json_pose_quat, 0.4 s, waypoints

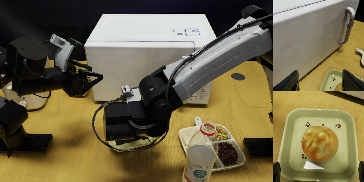R 5 31 93, 64 27 -72, 39 -92 0, 94. L 76 147 227, 66 -70 -27, -73 -68 0, 54. Camera -429 -9 549, 80 6 -60, 5 -100 -3
{"right": {"position": [0.005, 0.031, 0.093], "rotation": [0.074, -0.910, -0.182, -0.364], "gripper": 0.094}, "left": {"position": [0.076, 0.147, 0.227], "rotation": [0.241, 0.732, -0.316, 0.553], "gripper": 0.054}}

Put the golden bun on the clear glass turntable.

{"right": {"position": [0.007, 0.032, 0.098], "rotation": [0.067, -0.904, -0.181, -0.382], "gripper": 0.093}, "left": {"position": [0.077, 0.148, 0.226], "rotation": [0.239, 0.736, -0.316, 0.549], "gripper": 0.053}}
